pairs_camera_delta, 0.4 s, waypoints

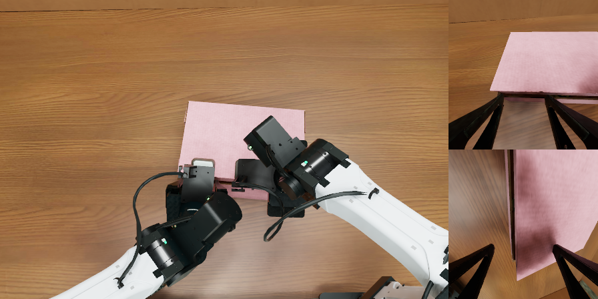R 115 58 811, 0 10 100, 5 -99 10, 88. L -49 70 815, 4 -49 87, 100 7 0, 60. Camera 902, 0 -35 -94

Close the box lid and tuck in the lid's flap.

R: position x=+1 y=+3 z=+6 rotation rx=+0.2 ry=+0.3 rz=+0.0 grip=-1 | L: position x=+5 y=-3 z=-1 rotation rx=+0.0 ry=+0.9 rz=+0.3
